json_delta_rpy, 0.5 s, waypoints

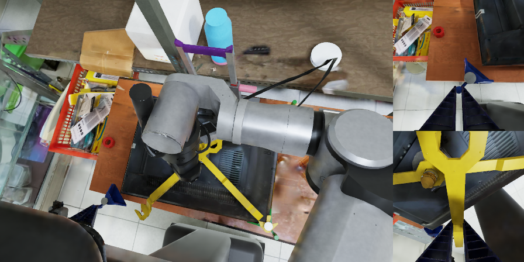R 215 9 194, -23 12 -97, -65 -76 6, 18. L 76 276 107, 70 -1 -71, -2 -100 -1, 11. Camera 179 -173 854, 22 23 -95, 18 -96 -20

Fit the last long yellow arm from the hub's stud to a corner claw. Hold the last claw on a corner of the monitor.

{"right": {"position": {"x": -1.0, "y": 49.4, "z": -8.1}, "rotation": {"roll": 0.3, "pitch": -3.0, "yaw": -4.9}, "grip": 0.00}, "left": {"position": {"x": 1.1, "y": -1.2, "z": 1.0}, "rotation": {"roll": -0.2, "pitch": -0.2, "yaw": 0.2}, "grip": 0.00}}
